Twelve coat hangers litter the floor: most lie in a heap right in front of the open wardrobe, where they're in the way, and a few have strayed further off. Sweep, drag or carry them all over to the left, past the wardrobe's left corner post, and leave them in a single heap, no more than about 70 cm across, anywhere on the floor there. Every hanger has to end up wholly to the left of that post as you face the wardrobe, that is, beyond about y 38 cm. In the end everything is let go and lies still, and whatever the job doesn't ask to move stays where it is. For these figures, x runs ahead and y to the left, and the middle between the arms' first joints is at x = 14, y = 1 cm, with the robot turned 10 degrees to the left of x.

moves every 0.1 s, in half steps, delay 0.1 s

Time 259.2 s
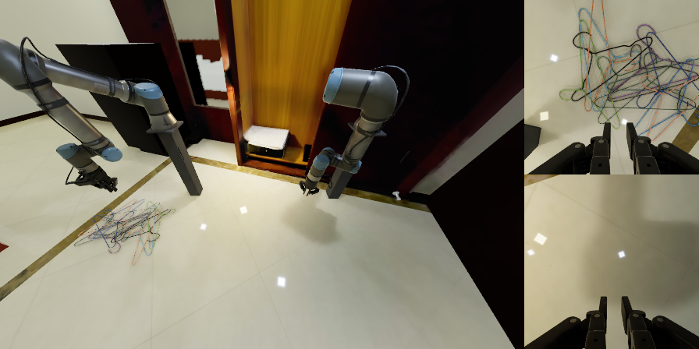C543 R579698409497599510584508446020 L266678401500600500402500478022

done
